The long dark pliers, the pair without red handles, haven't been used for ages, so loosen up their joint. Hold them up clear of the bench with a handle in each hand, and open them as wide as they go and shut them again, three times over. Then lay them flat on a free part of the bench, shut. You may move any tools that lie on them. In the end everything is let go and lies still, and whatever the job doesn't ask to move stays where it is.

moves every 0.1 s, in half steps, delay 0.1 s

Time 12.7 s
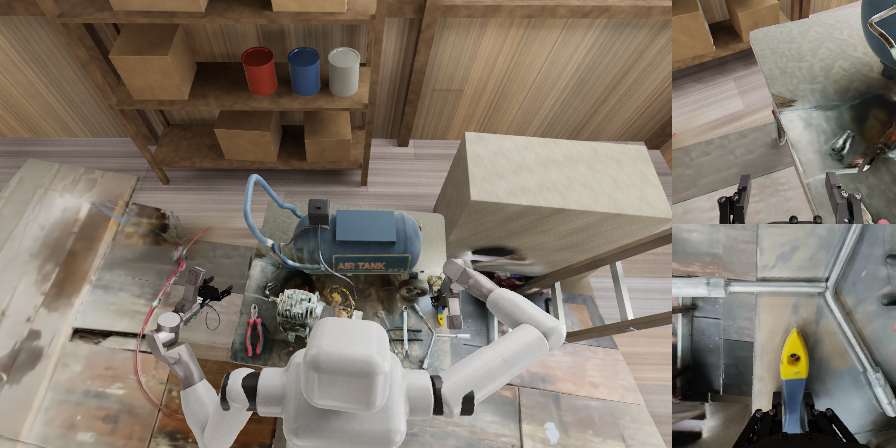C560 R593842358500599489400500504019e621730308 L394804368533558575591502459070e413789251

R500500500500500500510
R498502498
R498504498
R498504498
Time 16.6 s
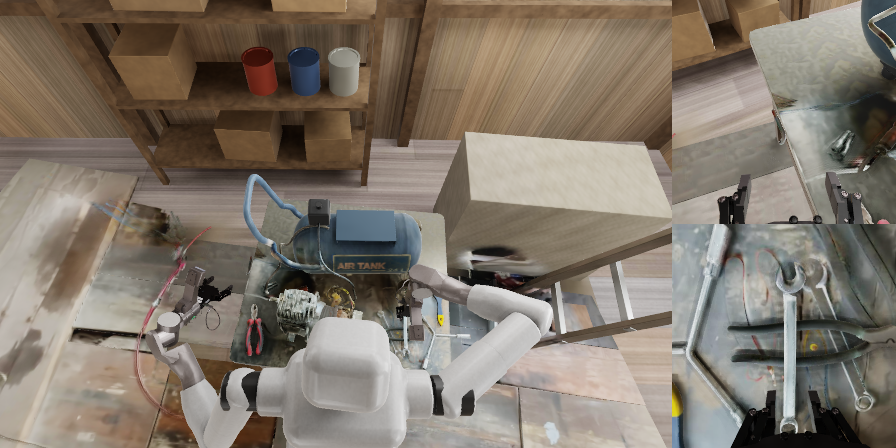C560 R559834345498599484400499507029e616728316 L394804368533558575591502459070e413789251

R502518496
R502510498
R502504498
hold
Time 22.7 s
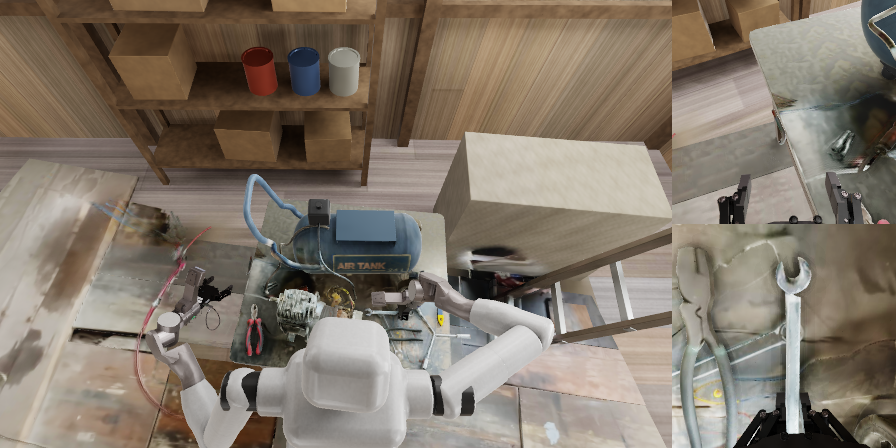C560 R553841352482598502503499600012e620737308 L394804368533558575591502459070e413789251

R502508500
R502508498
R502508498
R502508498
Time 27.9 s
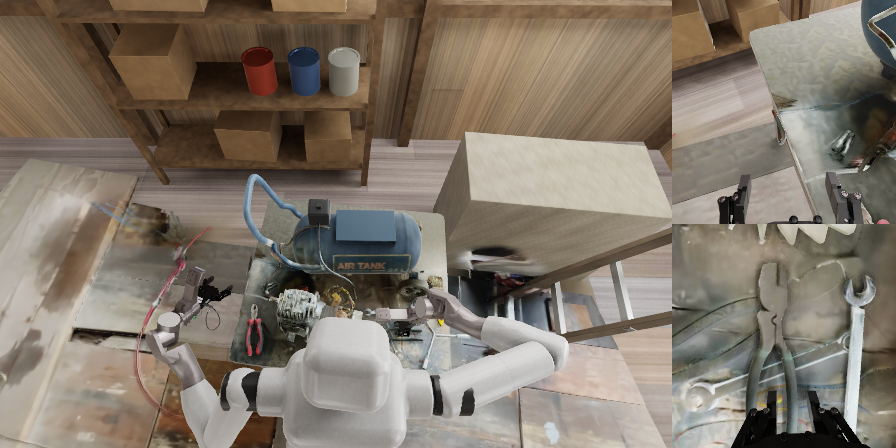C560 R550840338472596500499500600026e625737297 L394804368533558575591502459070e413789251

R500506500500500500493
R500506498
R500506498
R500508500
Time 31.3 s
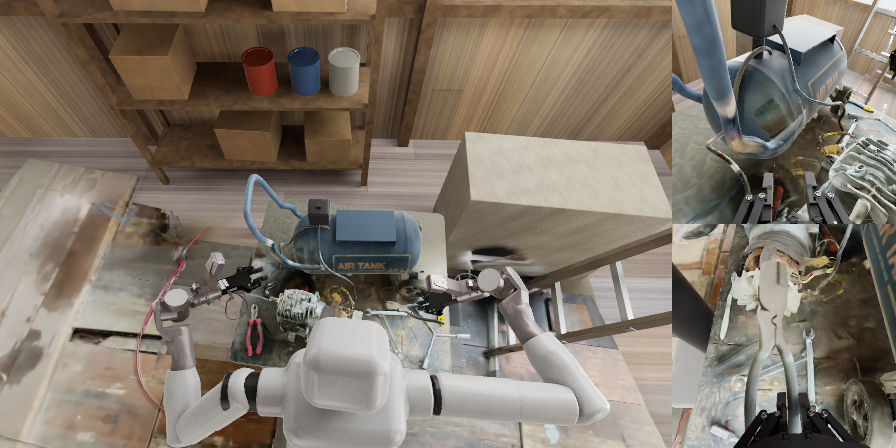C560 R561787343430572498504506600011e631728269 L440772364584531545551484415029e394779258

R437398537499508544490 L603448480507534481500
R427404536499506542490 L605448478507534483500e473482546
R416412531501506540490 L605452478507534483500e470476548
R410416529501506540490 L604462476505534486500
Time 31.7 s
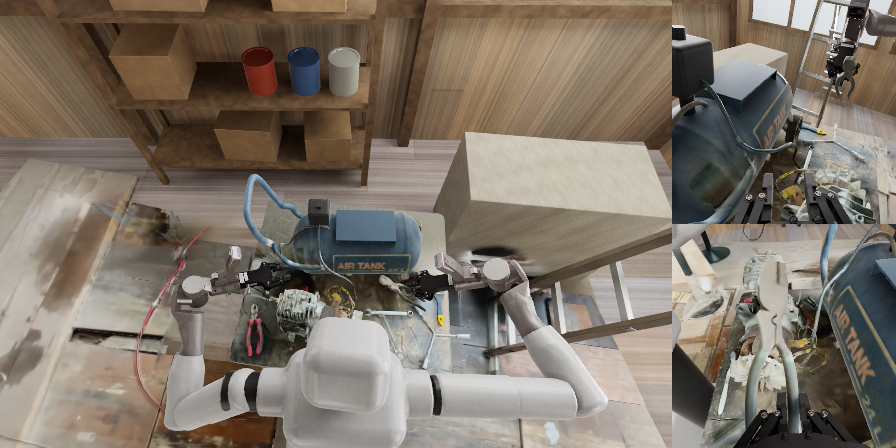C560 R547767351411546503508509599011e631728273 L461761360596517524527483405029e392778267

R401424522499504538490 L606462476507532483500
R397434518499504536490 L606458476507530483500e507502568
R399442512498504532490e493524545 L600464474505528484500e507498566
R402450510498504530490e490532547 L592474477505526490500
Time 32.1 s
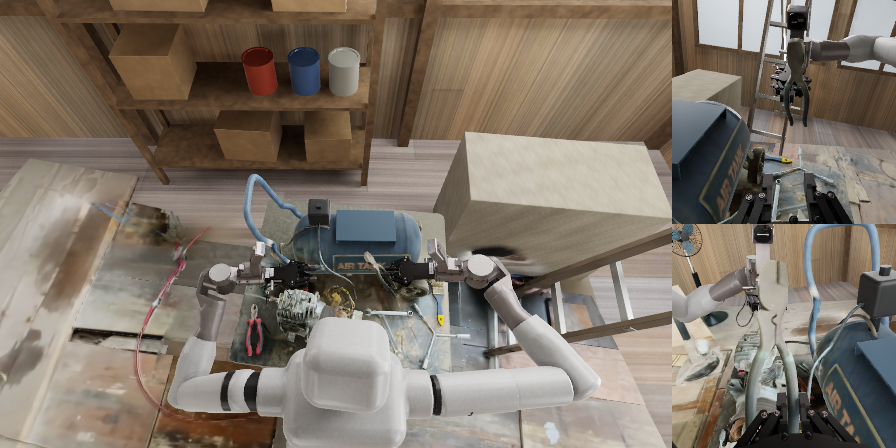C560 R528751357402520509511511599011e630728281 L483752355600504502503485401029e392779279

R412458509498504528490 L579480482503518492500
R428472500498500520490 L565482485503512492500
R452478500499500514490 L545490488502508496500e506498526
R468482498501498510490 L532494494e495490518
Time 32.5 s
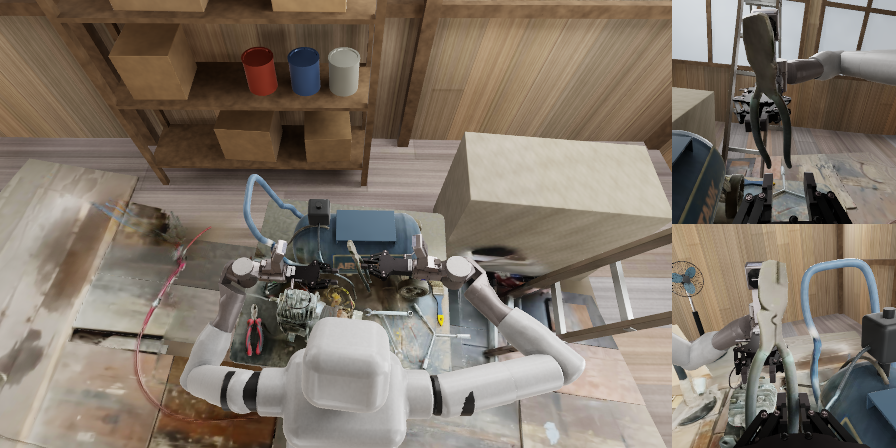C560 R512744360401504512513514598011e628733289 L497749351600498491491488401029e397781289

R484488497 L514500497
R494492498 L506498496
R498494500 L500500500
R498494500 L500500500
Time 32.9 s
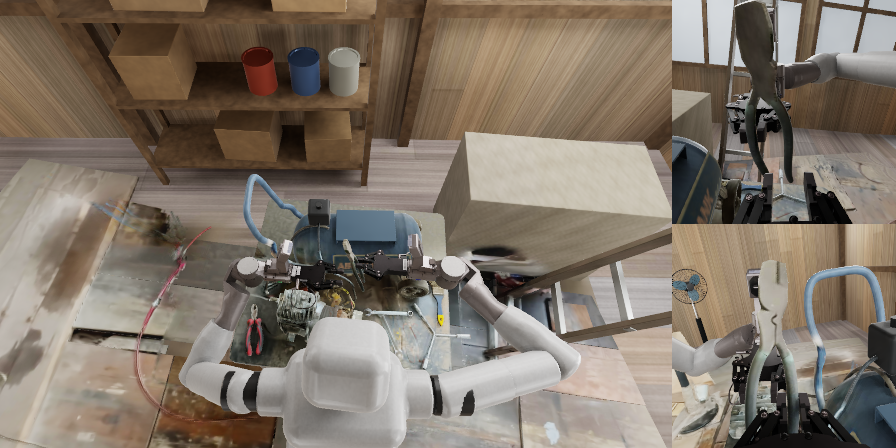C560 R509743360401501512512514598011e628734292 L500749351599499490490488401029e396780291

R498494500
R500494500
R500494498
R500496500
R500496500
R500496498
R500496498
R500496498
R500496498
R500496498
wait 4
L508500499
L516500497
L530500494502502500500
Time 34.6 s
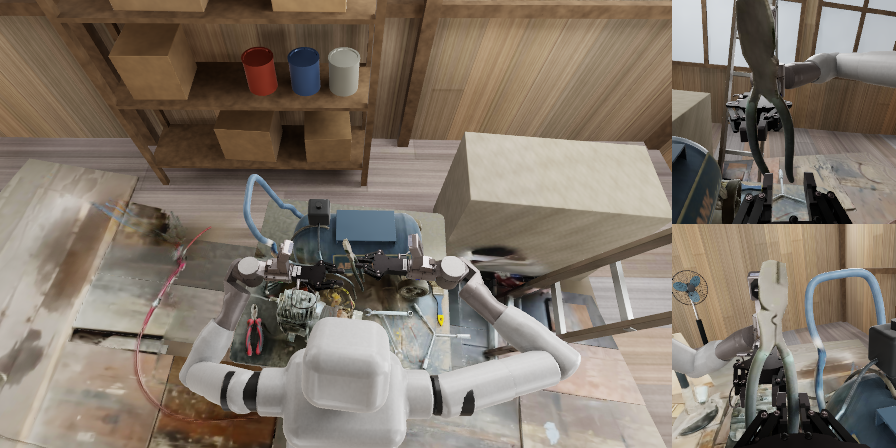C560 R509742360401501512512514598011e628734292 L501749351599499490490488401029e397780291

L542500493
L548498492
L549498490e518506523
L539496491e514502519
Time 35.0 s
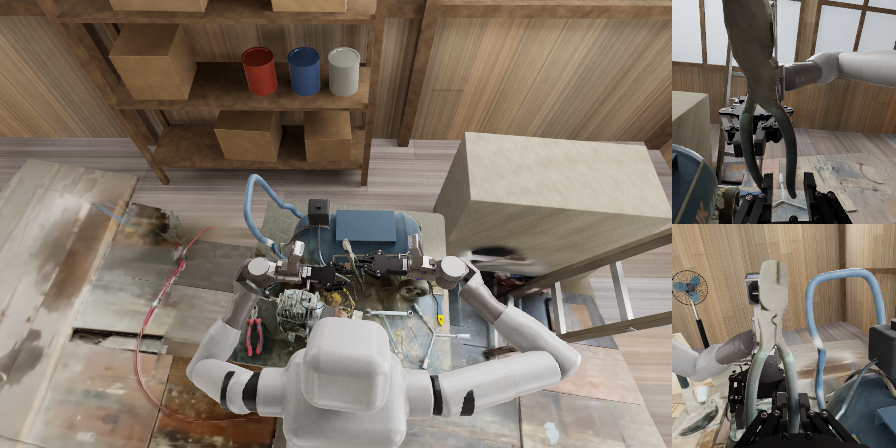C560 R509742360401501512512514598011e628734292 L509749350599499489489489401029e400782294

L527498492502504500500
L514498495502502500471
L504498500500500500471
L502500500500500500484
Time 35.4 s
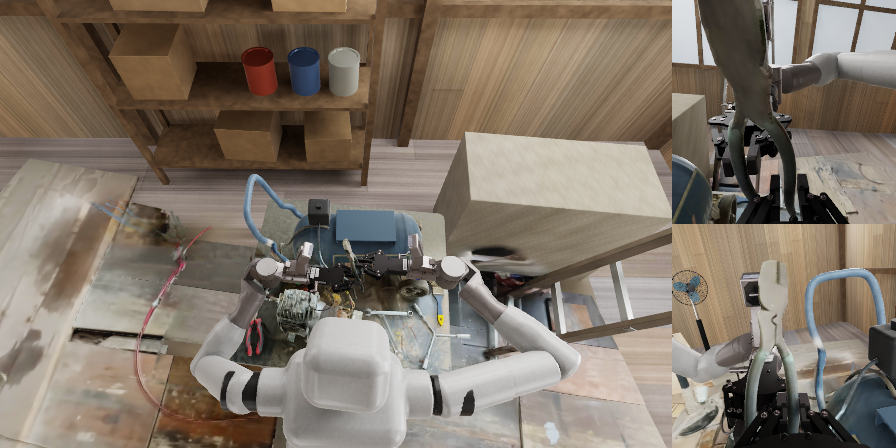C560 R509742360401501512512514598011e628734292 L514749349599499488488489401013e402782296

L500500500500500500490
L500500500500500500490
L500500500500500500490
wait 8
R500500504502500500490 L500498498496500500490
R500500506506498500490 L500496494494502500490
R501498512516496499490 L497494486486504501490
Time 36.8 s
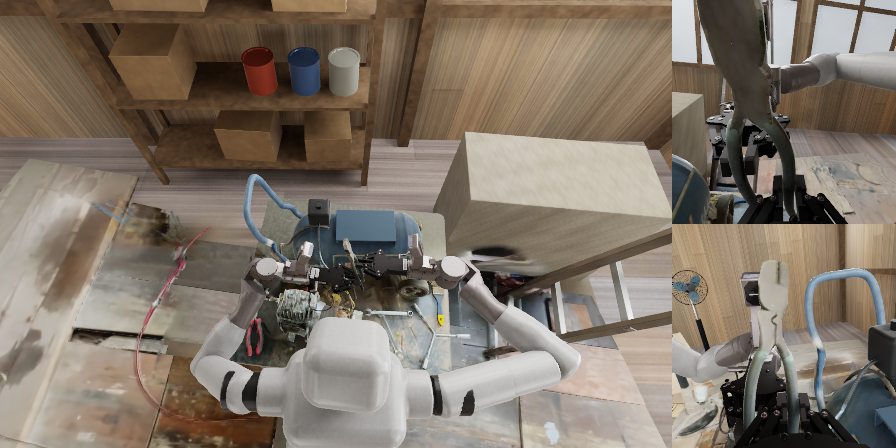C560 R509742360401501511511513598011e627734292 L514749348599499487487487402011e402782296

R499498518522494498490 L496492480480504502490
R500496522524494496490 L494488478478504502490
R498496524526494496490 L492486477476506502490
R498494522526494498490 L492486479478506502490
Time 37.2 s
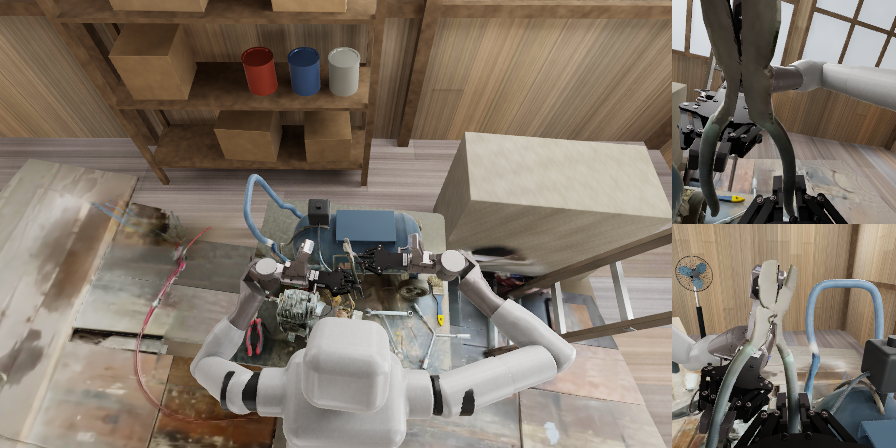C560 R509742363400501507507497600011e626735296 L513747343599498483483472405011e402783295

R500494522522494498490 L495486482480506504490
R499494518516496499490 L495490488486504501490
R499496514512498499490 L497492492492502501490
R501498508 L498494496
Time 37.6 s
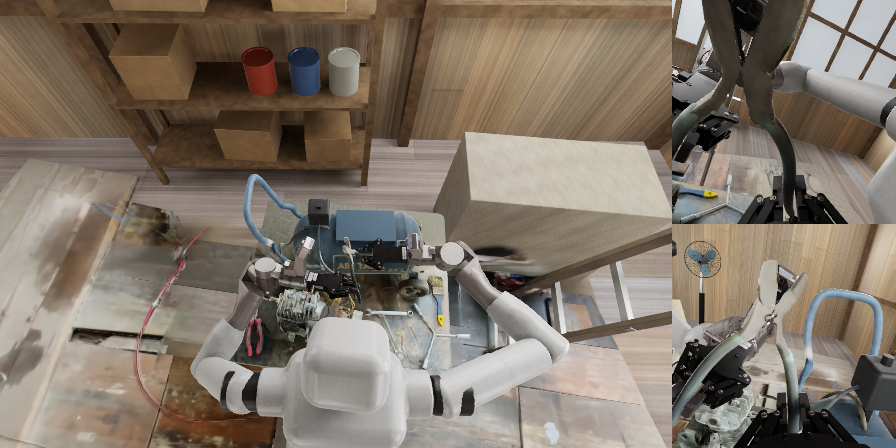C560 R509741366400501503503483599011e624736300 L512745340598497480481460410011e402783295

R503500508 L500494496
R503500508 L500496496
R503500508 L500496496
R503500508 L500496496
R503500508 L500496496
R503500508 L500496496
R503502508 L500496496
R502502506 L500496496
R502502506 L500496496
R502504502494504500490 L502500502506500498490
R504504498488504501490 L502504506510498497490
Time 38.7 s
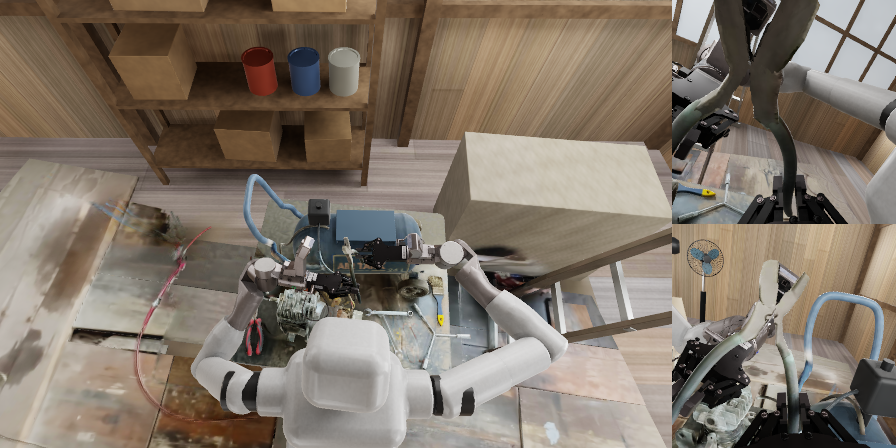C560 R509740366400501502502482598011e624736301 L512744340598497480481460411011e402783295

R503508486476508502490 L505514518520494498490
R500512478468510502490 L508520527528492500490
R502510476466510503490 L508520531530492500490
R500508474466510503490 L508518531530492498490
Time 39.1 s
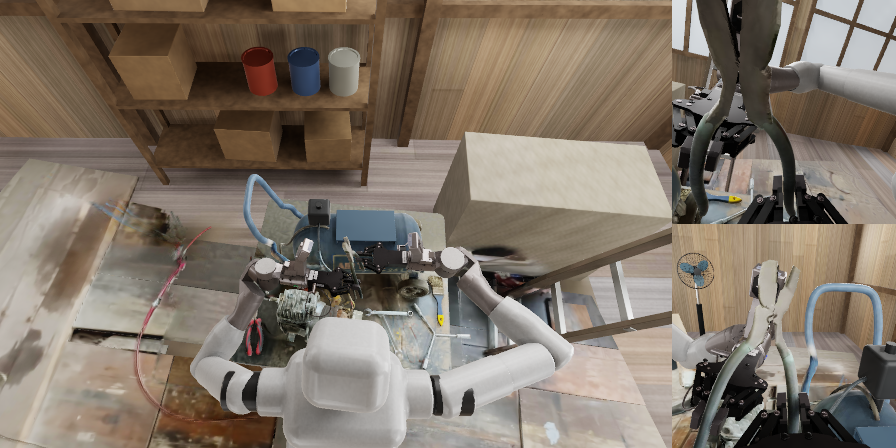C560 R509741363400501508508499600011e626735296 L513746345599498485485476404011e402783295

R500506478474508502490 L506514524522494498490
R501504484482506501490 L505510516514496499490
R499502492492502501490 L503506508508498499490
R500502496 L500504504
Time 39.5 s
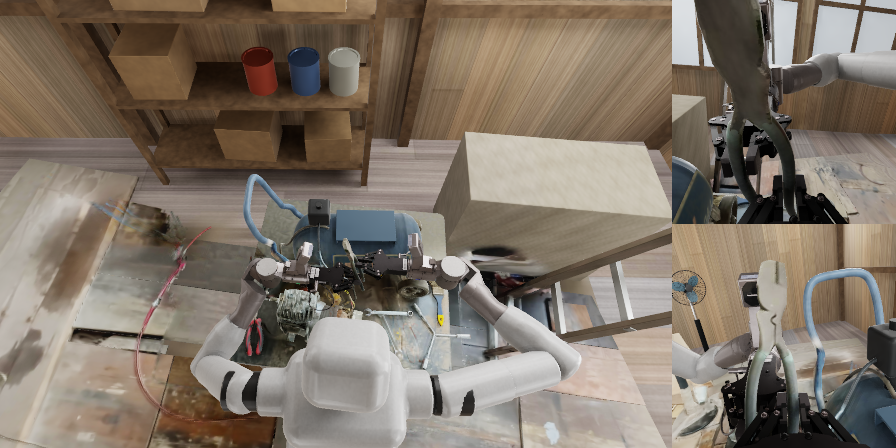C560 R509742360401501513513515598011e628734292 L514748349599498488488490401011e402782296

R498502502504498500490 L500502498496500502490
R498502506510496499490 L497500492490502503490
R499500516520494498490 L495494482480504504490
R500498522528492498490 L494490474472506504490
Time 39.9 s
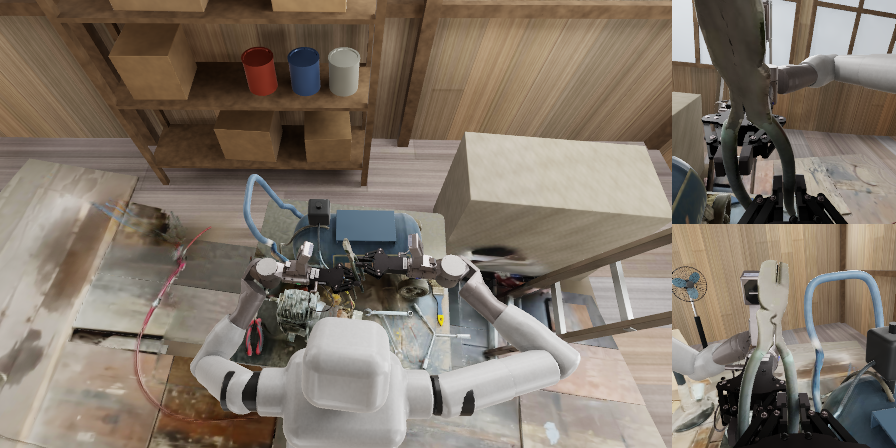C560 R509742361401501511511509599011e627734293 L514748347599498486486484402011e402782296

R500496524530490498490 L494486474470508504490
R498494526530490498490 L492486475470508504490
R498494520524492498490e486518525 L493488483480504502490
R499494514516496499490e489518517 L495492490488502501490
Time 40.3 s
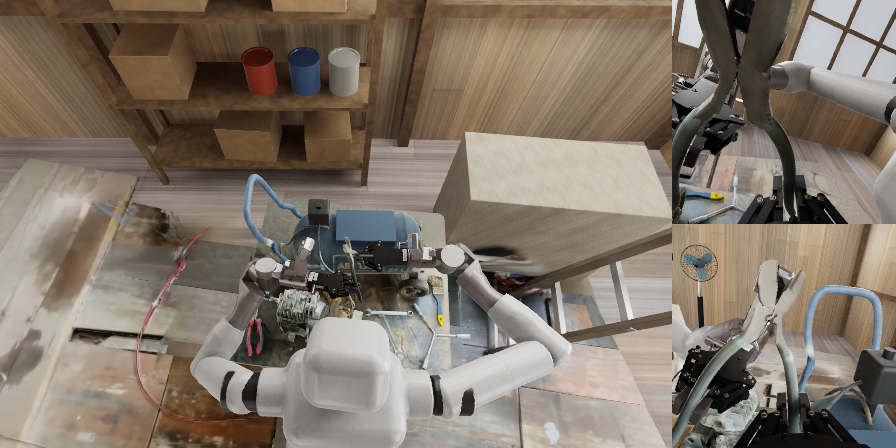C560 R509741365400502504504487599011e625736299 L512745341598497480481463409011e402783295

R501498508 L498498498492500503490
R502502506
R502504502494504500490 L502502504506500500490
R502506498488504501490 L503506510512498497490
